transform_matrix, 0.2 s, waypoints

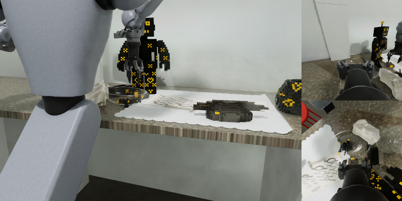R 448 -60 85, 0 -1 -100, 55 83 0, 71. L 416 330 221, 92 -26 -29, -27 -96 -1, 90. Camera -607 -448 270, 93 27 -24, 28 -96 0
right matrix: -0.833 0.553 0.002 0.448 0.553 0.833 -0.005 -0.060 -0.004 -0.003 -1.000 0.085; gripper: 0.071
left matrix: 0.273 -0.273 0.922 0.416 -0.089 -0.962 -0.259 0.330 0.958 -0.011 -0.286 0.221; gripper: 0.090

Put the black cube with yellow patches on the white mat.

right matrix: -0.877 0.481 0.000 0.467 0.481 0.877 -0.006 -0.080 -0.003 -0.005 -1.000 0.076; gripper: 0.077
